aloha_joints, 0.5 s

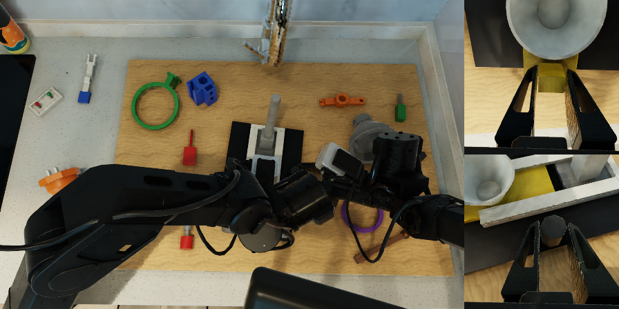R joints 26 123 -84 -11 38 -45, 432 -6 46, 16 85 -51, 98 -18 0, 21. L joints -52 117 -90 36 32 -51, 325 53 53, 27 2 -96, 12 -99 1, 20. Camera 194 62 706, 34 10 -93, 27 -96 0
[-0.901, 2.046, -1.575, 0.637, 0.557, -0.889, 0.21, 0.460, 2.152, -1.465, -0.192, 0.656, -0.783, 0.23]

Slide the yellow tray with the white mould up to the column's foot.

[-0.869, 2.071, -1.649, 0.670, 0.546, -0.857, 0.07, 0.460, 2.152, -1.465, -0.192, 0.656, -0.783, 0.08]
